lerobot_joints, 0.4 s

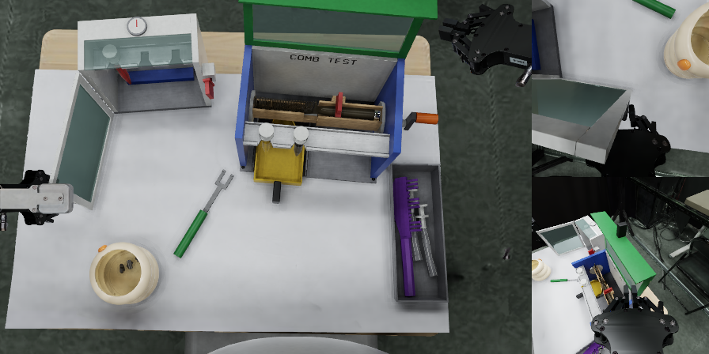R joints 100 71 -93 -97 76 30 38, 509 -192 400, 47 73 -49, 84 -54 0, 4. L joints -75 91 98 -97 -19 -7 -57, 341 393 118, 18 -40 -90, -98 -1 -19, 19. Camera 176 40 1036, 22 0 -98, 1 -100 0
{"right_j1.pos": 100.5, "right_j2.pos": 70.6, "right_j3.pos": -93.5, "right_j4.pos": -96.7, "right_j5.pos": 75.9, "right_j6.pos": 30.3, "right_j7.pos": 37.6, "right_grip.pos": 6, "left_j1.pos": -75.1, "left_j2.pos": 91.2, "left_j3.pos": 98.0, "left_j4.pos": -97.2, "left_j5.pos": -19.2, "left_j6.pos": -6.6, "left_j7.pos": -57.4, "left_grip.pos": 27}

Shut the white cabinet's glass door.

{"right_j1.pos": 100.5, "right_j2.pos": 70.6, "right_j3.pos": -93.5, "right_j4.pos": -96.7, "right_j5.pos": 75.9, "right_j6.pos": 30.3, "right_j7.pos": 37.6, "right_grip.pos": 6, "left_j1.pos": -75.1, "left_j2.pos": 91.2, "left_j3.pos": 98.0, "left_j4.pos": -97.3, "left_j5.pos": -19.2, "left_j6.pos": -6.3, "left_j7.pos": -57.5, "left_grip.pos": 17}
